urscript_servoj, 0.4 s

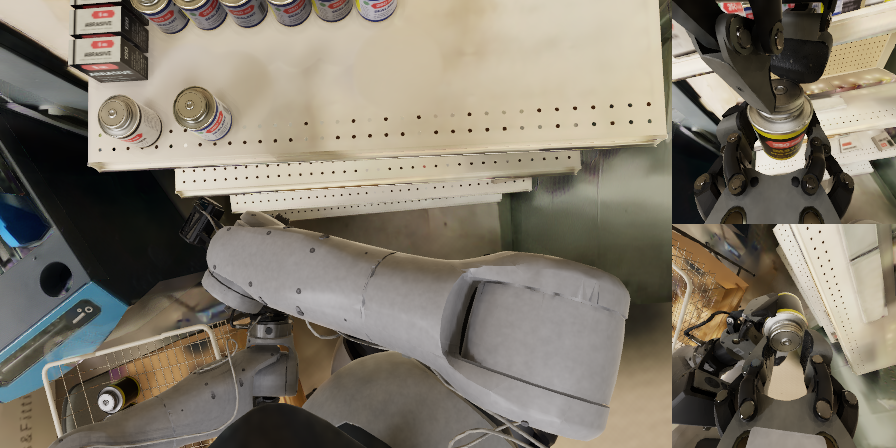R joints -94 90 119 -113 92 17 43, 357 -79 -29, 21 5 -98, 26 -97 0, 43. L joints 157 80 -128 -125 -41 48 73, 369 -80 -77, 69 -72 2, -71 -68 -18, 67. Camera 204 -217 715, 13 5 -99, -70 -70 -13
servoj([-1.6400, 1.5708, 2.0808, -1.9701, 1.6023, 0.2949, 0.7497]) # right
rq_move(164) # right
servoj([2.7351, 1.3972, -2.2283, -2.1766, -0.7110, 0.8456, 1.2769]) # left
rq_move(113) # left

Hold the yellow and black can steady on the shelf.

servoj([-1.6221, 1.6215, 2.0632, -1.9638, 2.1485, 0.6364, 0.5271]) # right
rq_move(255) # right
servoj([2.7376, 1.3975, -2.2291, -2.1738, -0.7074, 0.8450, 1.2799]) # left
rq_move(198) # left
